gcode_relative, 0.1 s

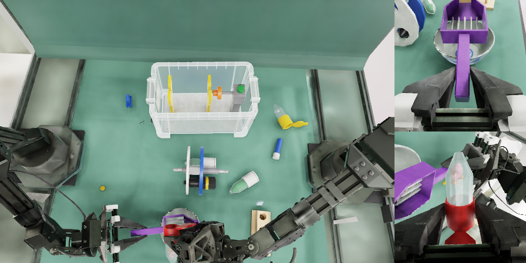R -231 39 168, 9 84 -54, -41 52 75, 36. L -218 130 84, 18 -93 -31, -98 -18 -2, 16. Camera -281 -12 924, 40 1 -92, 5 -100 1

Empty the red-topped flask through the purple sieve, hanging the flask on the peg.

T1 G91 G1 X-0.6 Y-0.2 Z0.1 A0.0 B0.0 C0.0 S0.4
T2 G91 G1 X0.5 Y0.0 Z-1.9 A0.2 B-0.3 C0.0 S0.0
